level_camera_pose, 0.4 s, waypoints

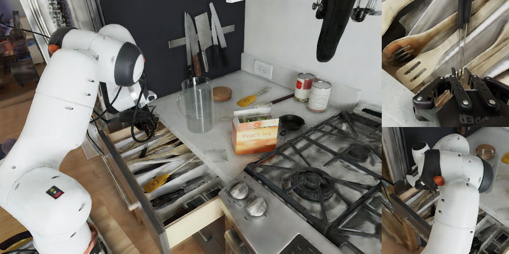R -257 690 989, 15 99 4, -97 14 22, 25. Camera 590, -5 56 83, 100 9 0
R436672497515599504403514522025

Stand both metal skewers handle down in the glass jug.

R436672497515599503403514522025
